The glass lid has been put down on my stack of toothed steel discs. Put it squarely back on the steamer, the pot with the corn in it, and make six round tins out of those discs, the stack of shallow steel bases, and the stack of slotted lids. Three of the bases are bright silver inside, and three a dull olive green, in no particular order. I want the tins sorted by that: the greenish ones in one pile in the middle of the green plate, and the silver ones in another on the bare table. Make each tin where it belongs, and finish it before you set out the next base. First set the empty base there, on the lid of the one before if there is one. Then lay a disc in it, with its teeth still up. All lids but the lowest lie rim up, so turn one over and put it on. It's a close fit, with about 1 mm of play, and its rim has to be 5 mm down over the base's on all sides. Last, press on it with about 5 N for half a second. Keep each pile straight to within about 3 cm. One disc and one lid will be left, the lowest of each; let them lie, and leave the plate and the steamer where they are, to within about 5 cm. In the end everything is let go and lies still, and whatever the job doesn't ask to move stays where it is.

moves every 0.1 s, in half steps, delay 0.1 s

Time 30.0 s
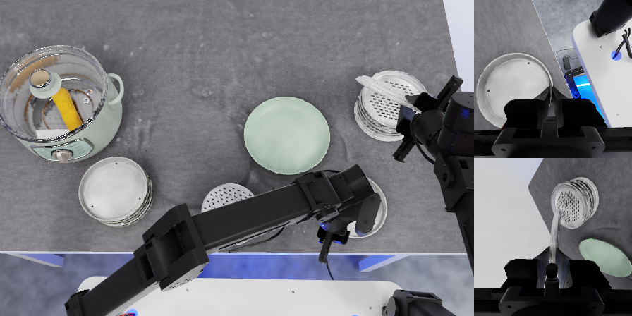C568 R578666351492554584459575448009 L554714296541590484462501407002

L503504492
L502504494
L501504496
L500506497
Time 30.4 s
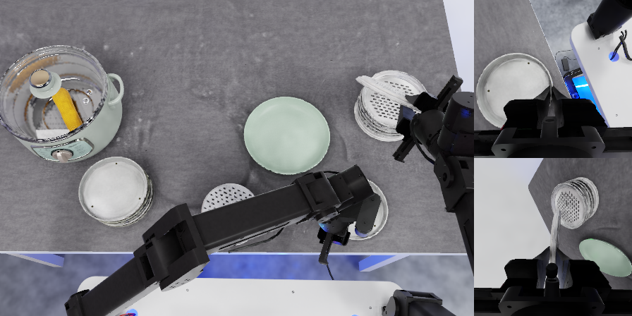C568 R578666351492554584459575448009 L555714295542589482461500408002

hold
hold
hold
L500504500
